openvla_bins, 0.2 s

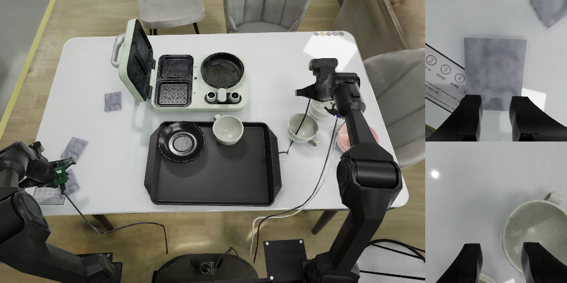R 337 -155 870, 9 -8 99, 100 -4 -9, 29. L -477 121 834, -3 39 92, 84 -49 23, 20. Camera 856, -1 -44 -90

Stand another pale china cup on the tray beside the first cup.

128 132 136 124 128 130 91 128 128 128 128 128 128 61
